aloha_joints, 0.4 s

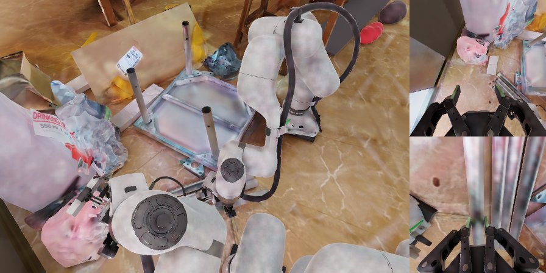R joints 40 34 36 -117 -30 140 56, 142 189 58, -1 0 -100, 66 -75 -1, 32. L joints 5 -63 6 -160 1 127 10, 351 440 412, 50 0 -87, 0 -100 0, 85. Camera 100 490 1024, 22 -50 -84, -92 -40 0
[0.087, -1.098, 0.100, -2.788, 0.016, 2.209, 0.182, 0.99, 0.700, 0.585, 0.636, -2.034, -0.520, 2.452, 0.986, 0.38]

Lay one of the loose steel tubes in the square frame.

[0.087, -1.098, 0.100, -2.788, 0.016, 2.209, 0.182, 1.00, 0.656, 0.256, 0.752, -2.245, -0.259, 2.351, 1.252, 0.00]
